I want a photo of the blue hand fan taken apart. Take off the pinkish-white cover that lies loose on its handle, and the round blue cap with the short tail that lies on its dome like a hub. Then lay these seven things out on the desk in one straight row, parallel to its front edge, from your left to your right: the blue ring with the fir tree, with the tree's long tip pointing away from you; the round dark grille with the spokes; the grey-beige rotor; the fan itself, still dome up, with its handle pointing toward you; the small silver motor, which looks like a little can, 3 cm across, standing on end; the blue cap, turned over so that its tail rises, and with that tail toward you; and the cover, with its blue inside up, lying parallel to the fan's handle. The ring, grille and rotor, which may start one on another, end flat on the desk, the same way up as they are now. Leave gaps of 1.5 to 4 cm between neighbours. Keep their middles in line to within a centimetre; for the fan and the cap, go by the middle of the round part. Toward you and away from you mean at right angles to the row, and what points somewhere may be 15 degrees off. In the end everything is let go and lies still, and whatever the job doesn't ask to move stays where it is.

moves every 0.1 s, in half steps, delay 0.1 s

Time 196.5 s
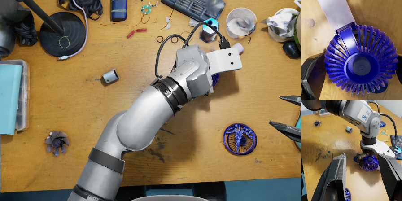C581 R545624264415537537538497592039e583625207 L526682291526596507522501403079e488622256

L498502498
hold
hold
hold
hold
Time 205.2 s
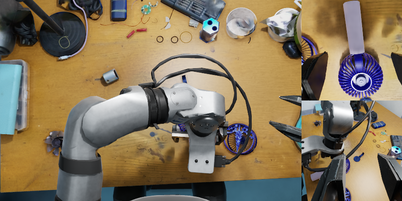C581 R545624264415537537538497592039e583625207 L518671249499595468400500503079e476607259

L504498490498492498500
L504496492500494498500
L504496490498492498500
L505496488498490500500
L505496488498490500500
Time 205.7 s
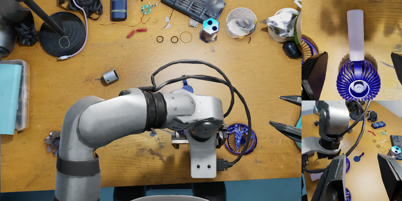C581 R545624264415537537538497592039e583625207 L518671246501594466400500496079e476606259

L504496494
L504496498
L504496502
L504496502
L504498502
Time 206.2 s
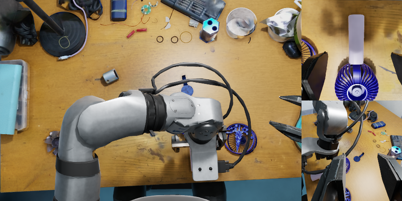C581 R545624264415537537538497592039e583625207 L518670245502594465400499493079e476605259

L504498500
L504498500
L504498500
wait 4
L500514502500500500492
L500526502500500500492
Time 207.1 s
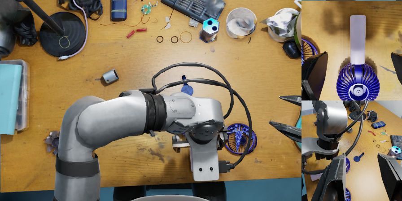C581 R545624265415537537538497592039e583625207 L519670245503594465400500493076e476606259

L498532502500498500484
L496528504502498500484
L496524502500498500484
L496522502500498502484
L496520502500500502488
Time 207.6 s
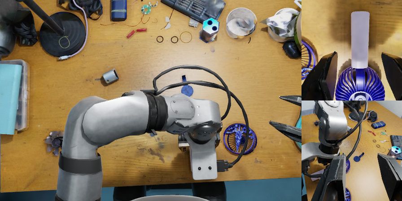C581 R545624265415537537538497592039e583625207 L519675245504594466400501492048e476609259

L496518502500500502494
L496518502
L496516500
L496512500
L496508500
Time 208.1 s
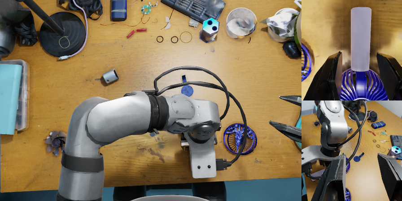C581 R545624265415537537538497592039e583625207 L519678246504594466400501492042e477611260

L496506500
L496506498
L496504498
L496504498
L498504498
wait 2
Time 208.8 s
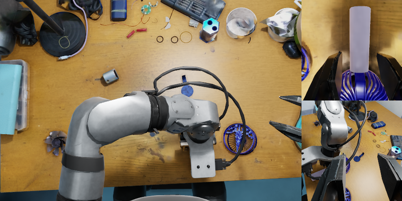C581 R545624265415537537538497592039e583625207 L519679245503594466400501492042e477611260

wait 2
L500500500500498500494
L500500500500498500494
L500500500500500500488
L498500500500500500488
L498500500500500500488
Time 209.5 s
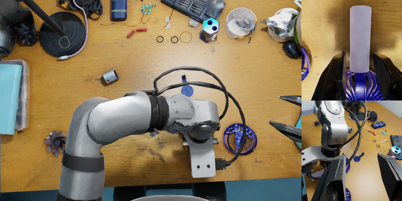C581 R545624265415537537538497592039e583625207 L519679246503594466400501492028e477611260

L498500500500500500488
L500500500500500500488
L500500500500500500488
L500500500500500500494
L500500500500500500494
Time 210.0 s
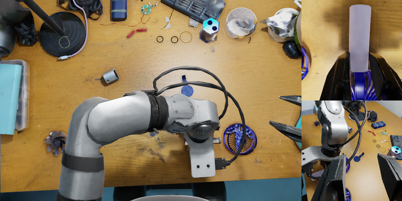C581 R545624265415537537538497592039e583625207 L519679246503594466400501492023e477611260

L500500500500500500494
L500500500500500500504
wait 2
R494502502504496498500 L500484500
R488502501510490496500 L500470500
R480506499520482493500 L498452502500500492500
R472510497526476491500 L498440502501500482500
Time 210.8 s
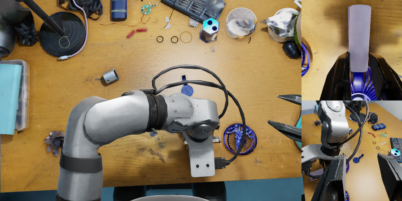C581 R543624265414536535534491594039e583626208 L518675247504594467400501492023e473608259

R468512497530474493500 L492444508501500470500
R466512496532472493500 L492454510504502460500
R466512496532472493500e498510508 L487460513506504456500
R466512496534472494500e500506508 L487462513508506456500e416510490
R466510496534474496500 L487462511506506456500e419520484
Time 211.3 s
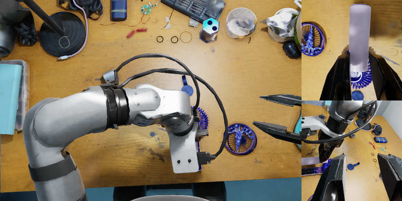C581 R536626264409534525513466593039e582630211 L514665251530591471405528489023e458604258

R466508498536474498500 L489460514508506454500
R468510499536476500500 L489458516510506454500
R468512499534476500500 L489458514510506454500
R468514497534476500500e493516520 L487458513510504454500
R466512496534476500500e493512522 L487456515510504454500
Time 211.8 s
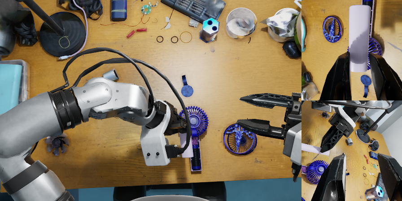C581 R529627264406528517497441581039e581635215 L510657256559577476420559491023e442608253

R466512496536476502500 L487456515512504454500
R466508496538476504500 L487454519512502454500
R466512496536478504500 L485454521512502454500
R466512496536478504500e487518527 L485454521512500454500e473532479
R466512496536478504500e487516527 L485454521512500454500e477534481
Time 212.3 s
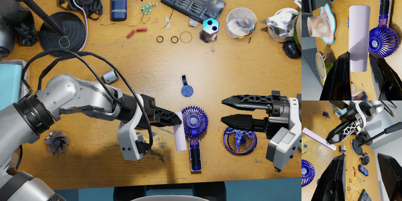C581 R522628264403523509487421559039e577640221 L506650260582555481444583495023e434613246

R466510495538478506500 L485448525512500454500
R464508494538480508500 L483446527514500455500
R464510494538480508500 L481448525514498455500
R466512495538480508500 L479450525512496454500
R466510495540482508500e477514529 L481450525512496454500
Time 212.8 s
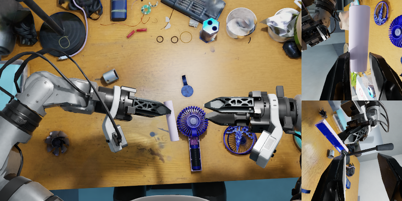C581 R515630264401515501486406532039e572645227 L502641265596525486474597500023e430619243

R464510494540482508500e479510527 L479450527512494454500
R464510492540482510500 L479448525514494455500
R462508492539482514500 L483454521512496462500
R462508492540484512500 L487462515509498470500
R460506492530488507500 L492474510507498482500
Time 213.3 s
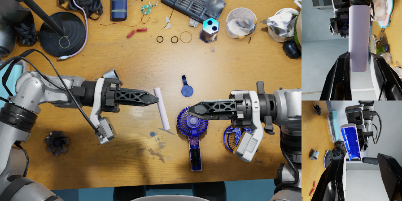C581 R508631264400508494492400501039e565649233 L498634270600498491503600506023e430624242

R460506492518492503500 L496484504504498492500
R462504490510494502500 L500488502
R466500491508494502500 L500490502e500508500
R472498491506494502500e490502508 L502490500
R476496491504494500500e494500508 L500488500
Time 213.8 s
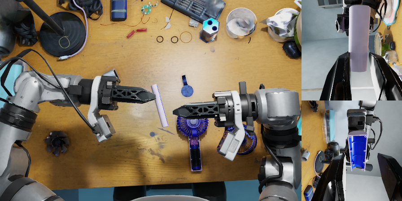C581 R502633264400506493495400493039e559653235 L497633271600496491505600508023e430625242

R476498489504494500500 L500488502
R476494489504494502500 L500494500
R478494489502494502500 L500496500
R478494489502494500500
R479494487502494502500
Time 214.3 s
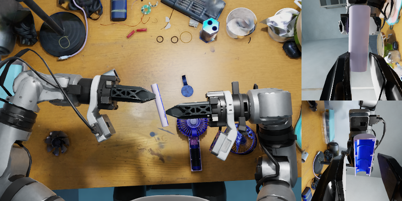C581 R499633264400507493494400493039e557653236 L497632271600495492506599509023e430626242

R483494487504494502500
R488494489504494502500
R490494490502494502500
R490492490502494502500
R490492490502494502500
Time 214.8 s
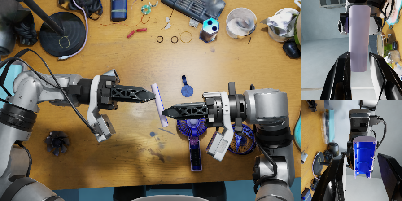C581 R498633263400507493494400492039e556654236 L497632271600495492506599508023e430626242

R494494492
R496496494
R498498496
R498498498
R500498498
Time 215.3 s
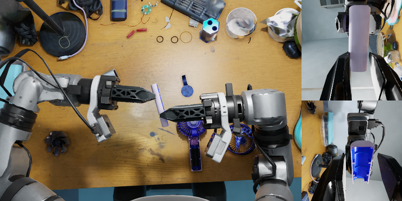C581 R497633262401506491495401491039e556654236 L497632271600495492506599508023e430626242

hold
hold
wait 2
R500500502500500500494
R500500502500500500494
R500502502500500500488
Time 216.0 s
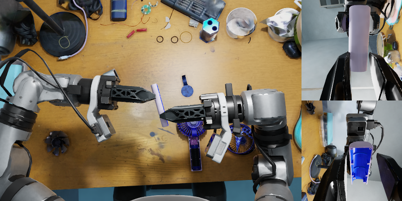C581 R497632262401506490495401491034e556654236 L497632271600495492506599508023e430626242

R500502502500500500488
R500500500500500500488
R500500500500500500488
R500500500500500500494
R500500500500500500494
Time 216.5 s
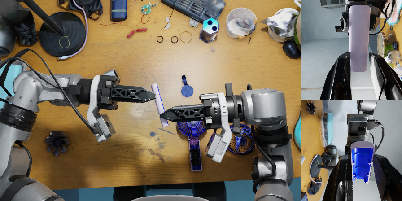C581 R497633262401506490495401491025e556654236 L497632271599494492506599508023e430626242

R500500500500500500494
R500500500500500500504
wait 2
L500500500500500500528
L500500500500500500528
L500500500500500500518
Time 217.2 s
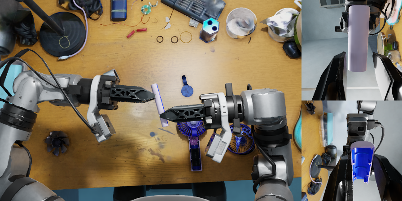C581 R497633262401506490495401491025e556654236 L497632271599494492506599508047e430626242

hold
hold
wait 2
R510500500 L486500501
R520500503500500498500 L472502503
R538510502501502488500 L452508502496498506500
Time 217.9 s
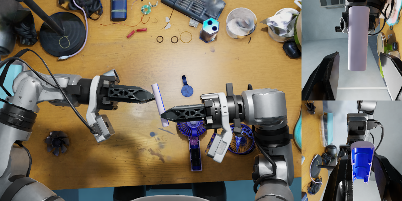C581 R498633262401506490495401491025e558652236 L495632271599494491506600508050e429625241

R548520500501502480500 L438514497492496510500
R552528498501502472500 L436524489483494519500
R552534498501502468500 L445532484477490527500
R552538498504504466500 L449538480473488531500
R552538496504504466500 L453536478473486527500
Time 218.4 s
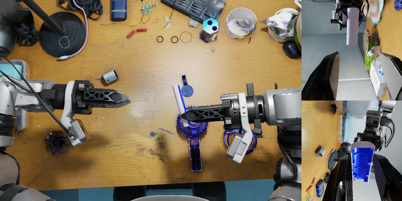C581 R509639262404529492472405489025e567646235 L482638269599511499489599495050e426621236

R554538498504504466500e545458482 L453536476473486527500
R554538498504506466500e543454482 L453536476473482525500
R554538498504506466500 L453536476473480525500
R554540498504506466500 L453538476473478523500
R556538500504506464500 L453538480475476523500
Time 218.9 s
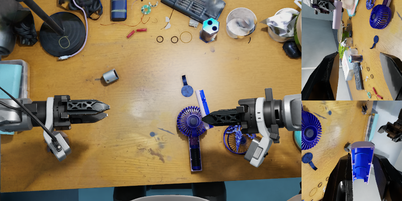C581 R521647261415553496448416487025e576638231 L470646264594532508471592474050e423615228

R556540502504508462500 L453540480475474521500
R558540503506508462500 L455538480473476521500
R558540503506508462500 L455536480471478519500
R560538503508508462500e517470483 L457534482467482519500
R560536503508508462500e517470483 L457532484463484518500
